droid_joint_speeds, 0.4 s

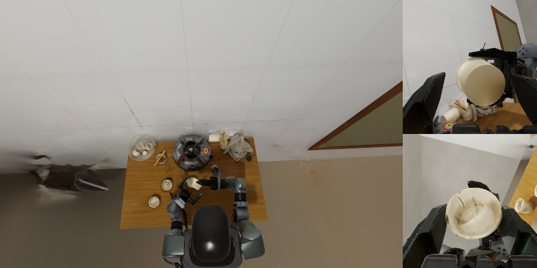R joints -46 2 -14 17 30 85 68, 252 57 205, 3 98 17, 19 17 -97, 52. L joints -7 5 1 18 -28 -56 -65, 240 65 202, 53 -68 51, -66 -71 -25, 81. Camera 63 34 1166, 42 0 -91, -1 -100 -1

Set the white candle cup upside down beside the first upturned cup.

[0.00, -0.02, 0.02, 0.02, 0.08, -0.01, -0.05, 0.67, -0.01, -0.02, -0.01, 0.02, 0.03, -0.01, 0.05, 0.51]
